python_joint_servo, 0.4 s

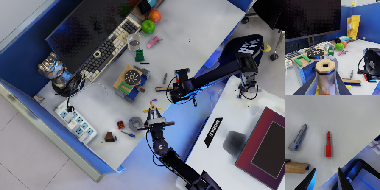R joints 46 111 76 -57 31 97, 303 -122 52, 32 -38 -87, -77 -64 0, 33. L joints -17 85 27 60 34 2, 352 101 211, 64 -77 1, -77 -64 -2, 26. Camera 269 337 1332, 14 -23 -96, -86 -50 0
right.servo_j([0.802, 1.932, 1.326, -0.991, 0.548, 1.685])
right.gripper.move(0.033)
left.servo_j([-0.302, 1.487, 0.478, 1.039, 0.594, 0.039])
left.gripper.move(0.026)

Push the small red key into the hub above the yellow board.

right.servo_j([0.765, 1.947, 1.277, -0.909, 0.549, 1.644])
left.servo_j([-0.303, 1.487, 0.476, 1.039, 0.594, 0.040])
left.gripper.move(0.012)
